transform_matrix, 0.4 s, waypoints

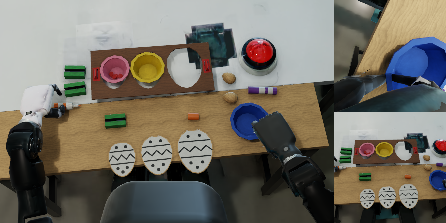R 419 -256 39, 24 15 -96, 79 54 28, 6, tips -29 109 168, -34 137 179, -33 98 111, -53 109 113, -68 107 107. L 511 311 48, 1 -26 -97, 100 4 0, 41, tips -26 124 119, -20 194 119, -5 129 78, 15 132 75, 29 135 74. Camera 20 3 1215, 37 0 -93, 0 -100 0
right matrix: -0.559 0.794 0.239 0.419 0.829 0.538 0.151 -0.256 -0.008 0.283 -0.959 0.039; gripper: 0.006; thumb: -0.029 0.109 0.168; index: -0.034 0.137 0.179; middle: -0.033 0.098 0.111; ring: -0.053 0.109 0.113; little: -0.068 0.107 0.107
left matrix: -0.037 0.999 0.014 0.511 0.966 0.039 -0.255 0.311 -0.256 0.004 -0.967 0.048; gripper: 0.041; thumb: -0.026 0.124 0.119; index: -0.020 0.194 0.119; middle: -0.005 0.129 0.078; ring: 0.015 0.132 0.075; little: 0.029 0.135 0.074

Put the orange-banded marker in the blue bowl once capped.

right matrix: -0.561 0.794 0.233 0.418 0.828 0.541 0.148 -0.255 -0.009 0.276 -0.961 0.088; gripper: 0.000
left matrix: -0.038 0.999 0.019 0.510 0.967 0.042 -0.250 0.311 -0.251 0.009 -0.968 0.020; gripper: 0.046; thumb: -0.026 0.125 0.119; index: -0.020 0.193 0.119
